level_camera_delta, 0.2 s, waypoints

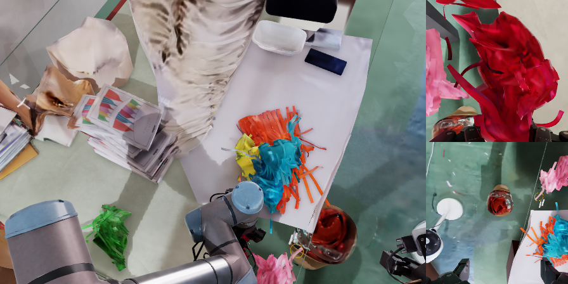R 406 830 171, 17 87 47, -95 1 31, 88. L 83 1198 334, 1 100 1, -86 0 52, 55. Camera 1255, 0 88 47, 100 0 0

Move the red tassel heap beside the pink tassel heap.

L500515500500499501462
